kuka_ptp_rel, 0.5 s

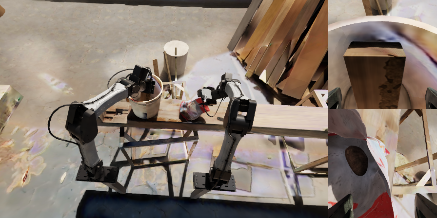R joints -7 122 97 -55 -44 -112, 450 -236 104, 19 68 -71, 90 16 40, 63. L joints -29 105 89 -31 -12 -15, 460 89 195, 69 -14 -71, -17 -98 3, 84. Camera -166 -48 925, 54 3 -84, 6 -100 1

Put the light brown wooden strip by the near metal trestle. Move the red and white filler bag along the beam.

R: PTP_REL {A1 1.60, A2 0.71, A3 -1.61, A4 3.94, A5 0.32, A6 2.27}
R: GRIP(62.0)
L: PTP_REL {A1 0.31, A2 1.61, A3 -2.39, A4 3.83, A5 0.46, A6 -0.24}
L: GRIP(82.5)
